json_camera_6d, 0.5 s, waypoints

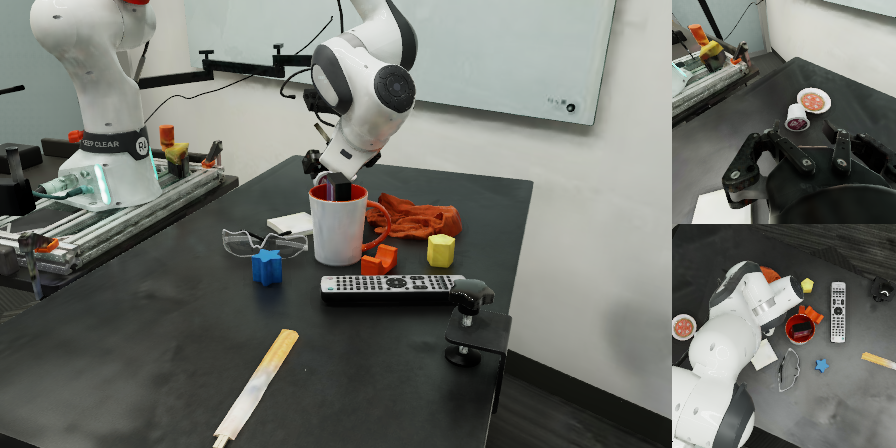R -10 -105 1113, -28 27 92, 94 -13 33, 76. Camera 387, 0 -92 -38
{"arm": {"position": [-0.010, -0.105, 1.113], "rotation": [-0.206, -0.955, 0.214, 0.937, -0.129, 0.326], "gripper": 0.076}}

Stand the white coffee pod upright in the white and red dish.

{"arm": {"position": [-0.020, -0.082, 1.148], "rotation": [-0.185, -0.953, 0.238, 0.951, -0.112, 0.287], "gripper": 0.076}}
